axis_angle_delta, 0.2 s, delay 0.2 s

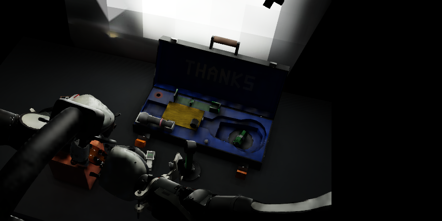R 276 21 136, 4 32 -95, 16 93 32, 33, tips -48 -101 66, -48 -42 71, -30 -74 2, -42 -74 -12, -52 -71 -29. L 314 127 139, -10 -8 -99, 98 -18 -8, 56, tips 8 -110 80, 9 -28 81, 18 -73 14, 36 -72 6, 55 -70 -2. Camera -148 -204 938, 60 20 -77, 31 -95 0

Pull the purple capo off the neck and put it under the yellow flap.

right position: -1.0 1.5 -1.0; rotation: -0.13 0.55 0.83 2.7; gripper: 3.8; thumb: 0.0 0.1 0.0; index: 0.0 -0.1 0.0
left rotation: 0.48 -0.74 0.47 0.1; gripper: 5.4; thumb: 0.0 0.0 0.0; index: 0.0 0.0 0.0
